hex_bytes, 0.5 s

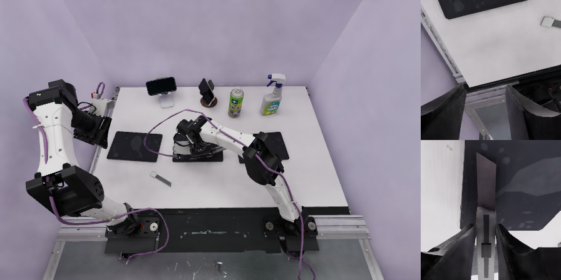R -10 806 422, -1 99 13, -21 -13 97, 23. L -400 626 367, 8 97 24, 96 -1 -28, 45. Camera 857, 0 86 52, 100 0 0

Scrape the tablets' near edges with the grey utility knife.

9A985482B76E80B774FFF80080080080080080076A
